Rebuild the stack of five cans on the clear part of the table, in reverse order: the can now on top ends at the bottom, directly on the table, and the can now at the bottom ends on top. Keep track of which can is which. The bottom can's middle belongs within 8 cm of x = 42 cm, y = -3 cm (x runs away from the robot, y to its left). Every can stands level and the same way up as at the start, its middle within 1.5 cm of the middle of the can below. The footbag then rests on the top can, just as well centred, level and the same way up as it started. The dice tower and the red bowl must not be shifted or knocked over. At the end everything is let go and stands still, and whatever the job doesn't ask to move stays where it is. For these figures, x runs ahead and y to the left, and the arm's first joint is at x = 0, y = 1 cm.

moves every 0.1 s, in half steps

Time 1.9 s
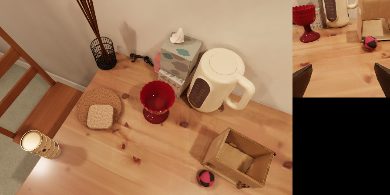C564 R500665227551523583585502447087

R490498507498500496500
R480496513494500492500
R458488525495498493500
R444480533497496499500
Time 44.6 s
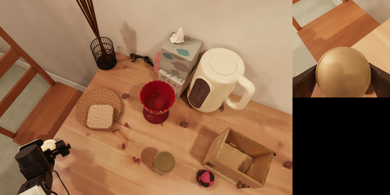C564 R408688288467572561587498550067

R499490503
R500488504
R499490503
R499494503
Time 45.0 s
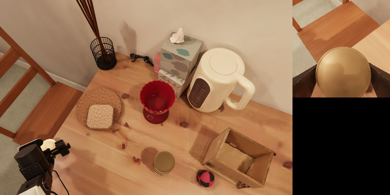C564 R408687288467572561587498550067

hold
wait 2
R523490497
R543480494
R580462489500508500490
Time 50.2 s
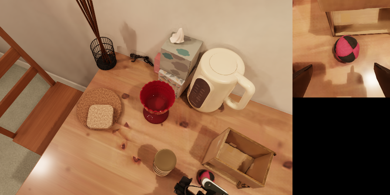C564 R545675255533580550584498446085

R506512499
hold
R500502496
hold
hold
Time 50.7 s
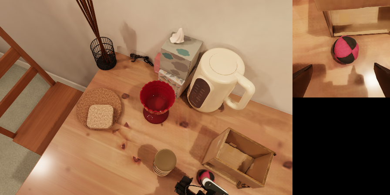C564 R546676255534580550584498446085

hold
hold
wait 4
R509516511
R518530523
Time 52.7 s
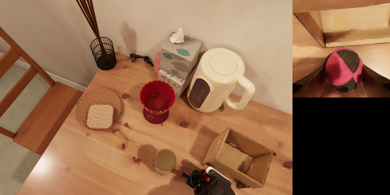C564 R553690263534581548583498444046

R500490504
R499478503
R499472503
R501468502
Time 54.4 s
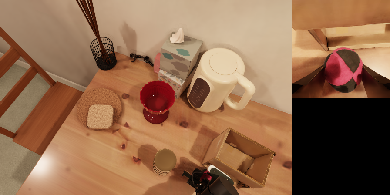C564 R553685264534581548583498445046

R497476497500500500460
R493454494500498500490
R482414493502486499490
R468392492500476500490
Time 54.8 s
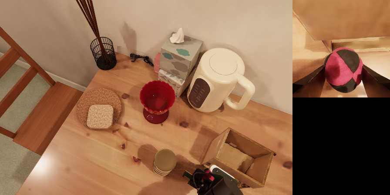C564 R551673263532580551586498449046

R447378494498470501490
R434382498496468502490
R412396508495474504490
R399404513495482504490
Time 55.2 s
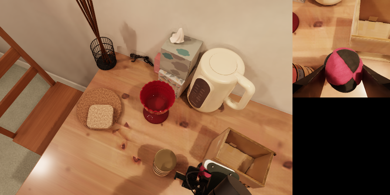C564 R539648265523579557594497465046

R386428523495494504490
R386448528495506504490
R400488530497510503490
R418514527499514503490
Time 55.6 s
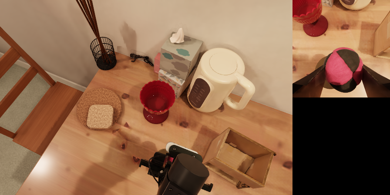C564 R518640271521580556594498467046

R454538515498512501490
R482546510500510500490
R502538504499506498490
R502526504
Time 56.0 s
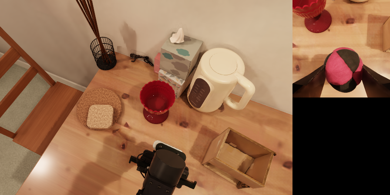C564 R513647273523581555593499464046

R503514503
R503508501
R503504501
R502506499
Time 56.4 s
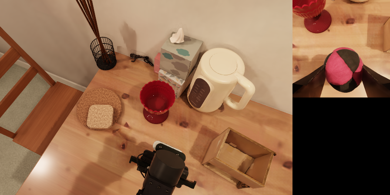C564 R513648273523580555593498464046

R502506499
R502504499
hold
hold
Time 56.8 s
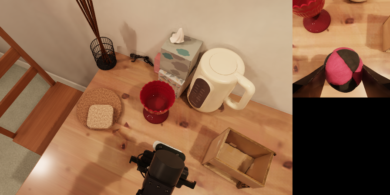C564 R513648273524580555593498463046

hold
R500504500500502500540
R500504500500502500540
R494486485500500500534
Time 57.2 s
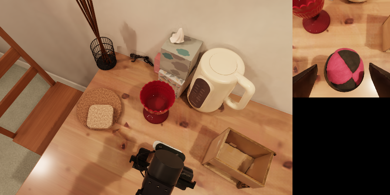C564 R513648273524580555593498462077

R487468469500500500514
R476462440
R468468420
R469478422
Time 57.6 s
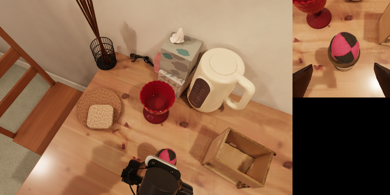C564 R509641262525579556593498462085

R474486435
R486498462
R495502483
R499504494
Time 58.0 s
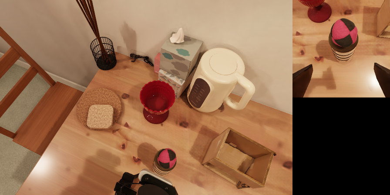C564 R506639256525580555592498462085

R500502496
R498502496
R498502496
R498502496
hold
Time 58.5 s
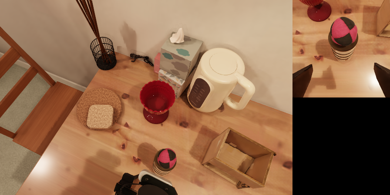C564 R506639256524580555593498462085

hold
hold
hold
hold
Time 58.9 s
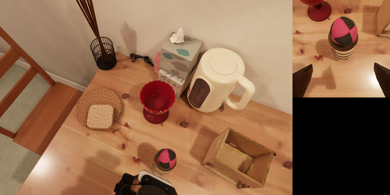C564 R506639256524580555593498462085

hold
hold
hold
hold
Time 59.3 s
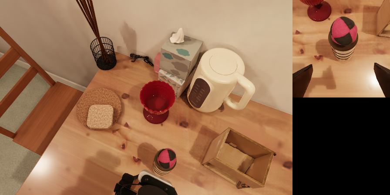C564 R506639256524580555593498462085

hold
hold
hold
hold
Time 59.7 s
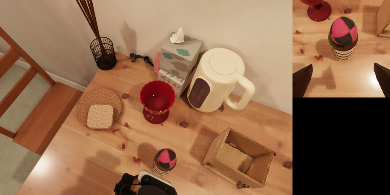C564 R506639256524580555593498462085

done
